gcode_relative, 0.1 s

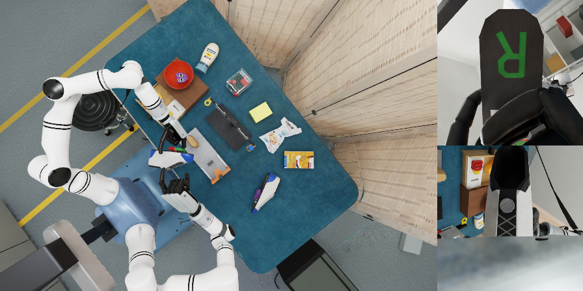R 280 -12 406, 24 81 -54, -33 59 74, 89, tips -32 50 140, -35 154 137, -30 80 72, -46 83 66, -64 89 60. L 298 65 357, -65 -74 19, 35 -51 -78, 68, tips 36 61 138, 39 142 136, 32 81 71, 49 85 65, 65 90 57. Camera 438 -59 1235, 2 3 -100, 78 -63 -1

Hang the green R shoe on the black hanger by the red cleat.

T1 G91 G1 X0.0 Y0.0 Z0.0 A0.0 B0.0 C0.0 S96.0
T2 G91 G1 X-0.3 Y0.7 Z-0.6 A0.0 B0.0 C0.0 S22.2
